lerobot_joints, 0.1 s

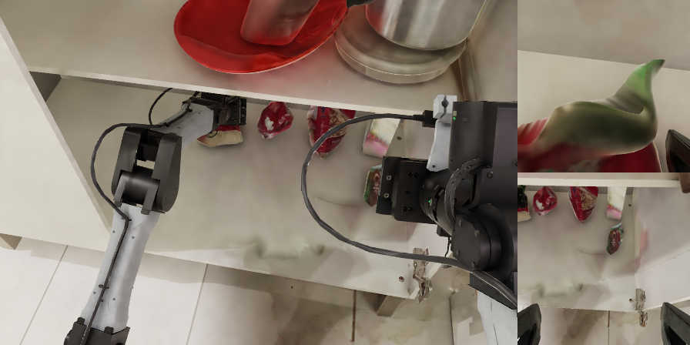R joints 10 65 101 -81 5 5, 239 -201 600, 72 5 -70, 6 -100 0, 81. L joints -7 153 124 -16 -11 -11, 669 184 223, 72 11 -69, 15 -99 0, 84. Camera -93 -54 1031, 58 11 -81, 18 -98 0
{"right_j1.pos": 10.4, "right_j2.pos": 64.5, "right_j3.pos": 100.7, "right_j4.pos": -80.6, "right_j5.pos": 4.9, "right_j6.pos": 4.5, "right_grip.pos": 83, "left_j1.pos": -6.6, "left_j2.pos": 153.3, "left_j3.pos": 124.4, "left_j4.pos": -16.0, "left_j5.pos": -10.9, "left_j6.pos": -10.6, "left_grip.pos": 86}

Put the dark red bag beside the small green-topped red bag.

{"right_j1.pos": 10.4, "right_j2.pos": 64.5, "right_j3.pos": 100.7, "right_j4.pos": -80.6, "right_j5.pos": 4.9, "right_j6.pos": 4.5, "right_grip.pos": 83, "left_j1.pos": -6.7, "left_j2.pos": 153.9, "left_j3.pos": 127.4, "left_j4.pos": -15.3, "left_j5.pos": -10.5, "left_j6.pos": -9.7, "left_grip.pos": 45}
